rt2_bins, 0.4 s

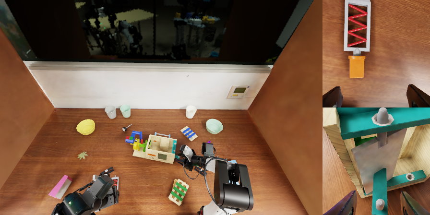R 314 -164 62, 38 76 -53, 89 -45 0, 40. L 113 177 101, 34 -18 -92, 22 -94 26, 63. Camera -57 -32 886, 69 -3 -73, -1 -100 3

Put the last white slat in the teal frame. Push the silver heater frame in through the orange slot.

0 130 123 137 127 122 129 144 130 129 123 134 129 126 85
